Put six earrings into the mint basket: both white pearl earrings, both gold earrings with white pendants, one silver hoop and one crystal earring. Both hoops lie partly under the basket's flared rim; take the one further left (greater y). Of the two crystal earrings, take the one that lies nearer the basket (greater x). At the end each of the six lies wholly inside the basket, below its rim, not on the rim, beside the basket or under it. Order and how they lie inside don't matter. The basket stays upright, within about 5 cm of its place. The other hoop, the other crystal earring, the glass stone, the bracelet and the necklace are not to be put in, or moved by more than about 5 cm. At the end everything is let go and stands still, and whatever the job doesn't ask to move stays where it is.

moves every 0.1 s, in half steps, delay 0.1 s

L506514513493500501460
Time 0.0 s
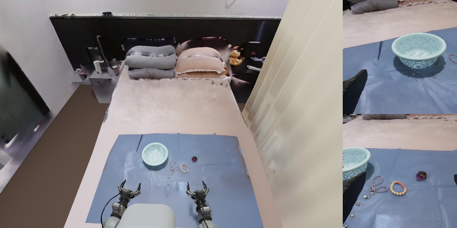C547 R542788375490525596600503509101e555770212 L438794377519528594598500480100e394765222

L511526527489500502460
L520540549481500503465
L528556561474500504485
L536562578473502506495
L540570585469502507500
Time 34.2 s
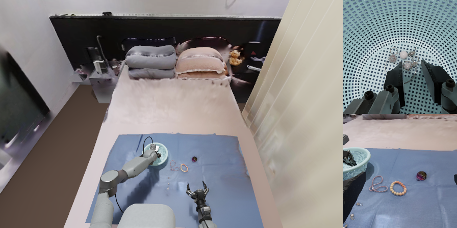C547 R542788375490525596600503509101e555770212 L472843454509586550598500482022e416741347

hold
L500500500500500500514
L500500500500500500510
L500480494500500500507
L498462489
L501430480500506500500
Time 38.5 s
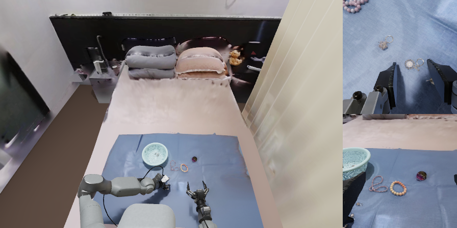C547 R542788375490525596600503509101e555770212 L497848392542584535563501422033e392734341

L499504499499500501483
L496504498500500500491
L496504498500500500491
L494504497500500500492
L494504497
L497504497
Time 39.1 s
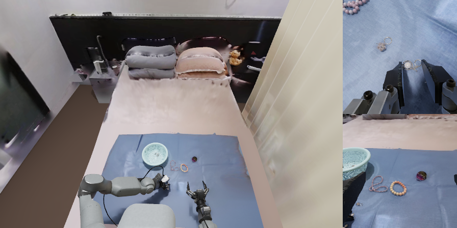C547 R542788375490525596600503509101e555770212 L497848392543584535562500422023e392734341

L497504497
L497504497
L496490501
L496474504
L491444517499498501490
L494416529501496499490
L481404563503490497490
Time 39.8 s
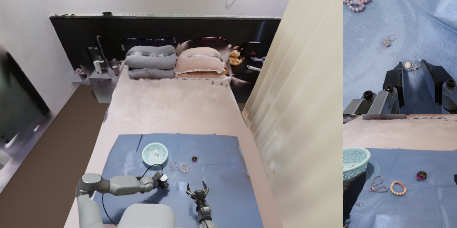C547 R542788375490525596600503509101e555770212 L494843393541585533563500423023e390731341

L468410581501486499490
L454422601503484500490
L449434611503484500490
L442446615500482500490
L441450616500482500490
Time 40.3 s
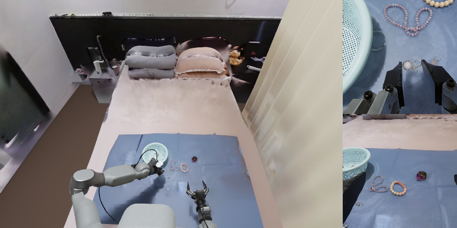C547 R542788375490525596600503509101e555770212 L484826412536585537572500431023e386721342

L441456619503482500490
L445460618503482500490e526468522
L443478619501482501490e540474529
L440490625501484501490
L453536603500482503490
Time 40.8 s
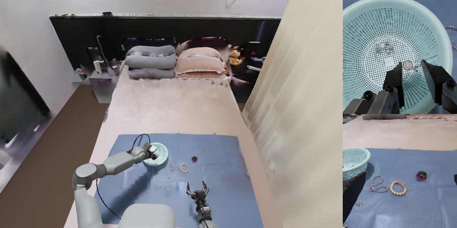C547 R542788375490525596600503509101e555770212 L470819440530586541581499442023e392717346

L465574586500480503490
L491596546499488501490
L496592528500490500490
L498568518
L502552511
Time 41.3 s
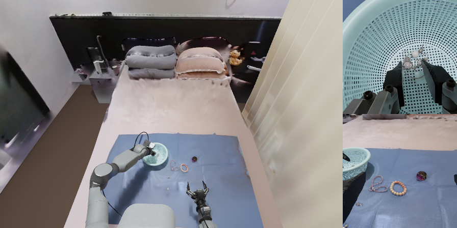C547 R542788375490525596600503509101e555770212 L465837454525586544587500452023e407727351

L502530509
L501518507
L503506506
L504500504
L506496503
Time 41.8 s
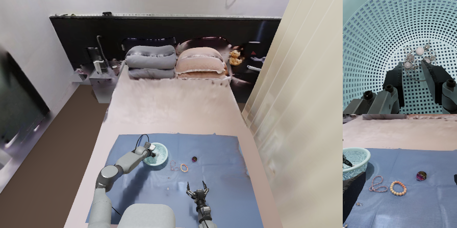C547 R542788375490525596600503509101e555770212 L465843455524586544588500452023e413732351

L507498502
L507498502
L506498500
hold
hold
hold
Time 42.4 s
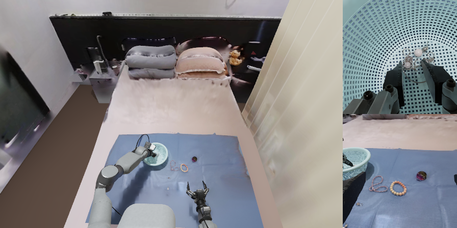C547 R542788375490525596600503509101e555770212 L466843456524586544588500452023e413732351

hold
L499498501500500500514
L499498501500500500510
L496480496500500500507
L493460490
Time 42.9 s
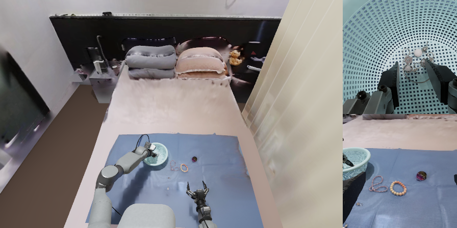C547 R542788375490525596600503509101e555770212 L465843455524586544588500452031e412731350

L494428481
L499408472500498500500
L515406443501496499500
L535416414503494497500
L556446384500494497500e437466476
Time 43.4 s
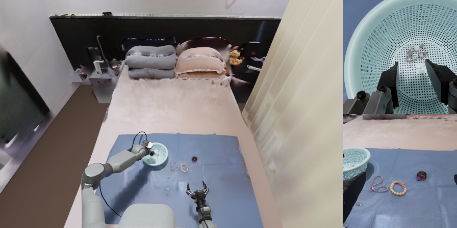C547 R542788375490525596600503509101e555770212 L462825448520586547590502457031e397721348

L568464376499494496500e457480480
L568484373500496497500
L563494373500494497500
L566504370499494499500
L568506373499494499500
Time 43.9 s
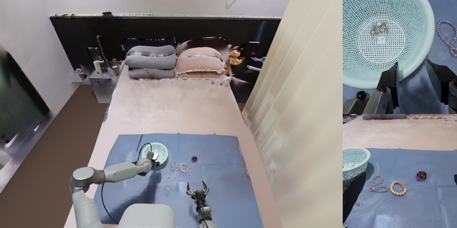C547 R542788375490525596600503509101e555770212 L475818420517585550594502465031e387720343

L565514376500494497500
L567520374500494497500e520566492
L558544380499494499500e529582490
L559562384497492497500
L541574411497492497500
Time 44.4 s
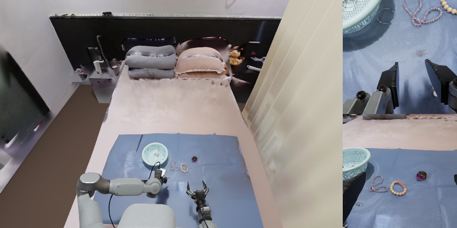C547 R542788375490525596600503509101e555770212 L489824393514584553596501473031e392732342

L529580431497494500500
L510568458
L510554469e515540484
L502534485e505528485
L502526487
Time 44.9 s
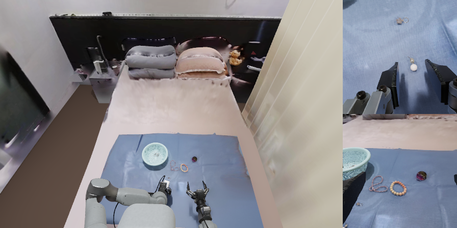C547 R542788375490525596600503509101e555770212 L494838380512584553597501477031e399744340

L502510496
L503504497
hold
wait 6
L501512504500500500494
L504524510501500499494
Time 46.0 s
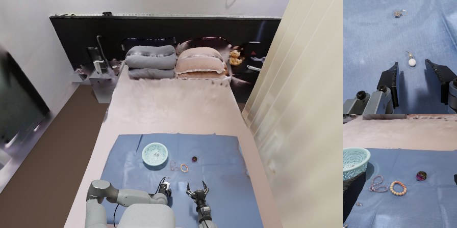C547 R542788375490525596600503509101e555770212 L495841379512584553597501477031e400747339

L502530511
L501532510
L501526510
L500520508
L498512504
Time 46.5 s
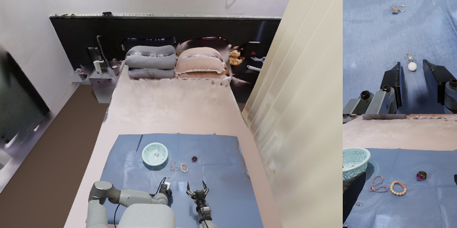C547 R542788375490525596600503509101e555770212 L496847382512584553597500477026e402749338

L500508500
L501504499500500500480
L501504499500500500480
L499504499499500501487
hold
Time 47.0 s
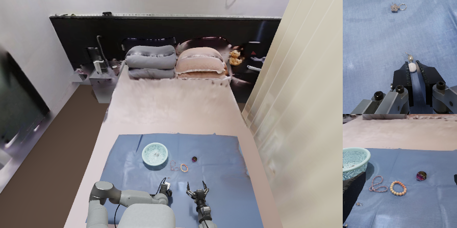C547 R542788375490525596600503509101e555770212 L496848382512584554597500477009e403749338

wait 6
L496486504
L495472507
L490442522
L489420532
L474410564499500499500
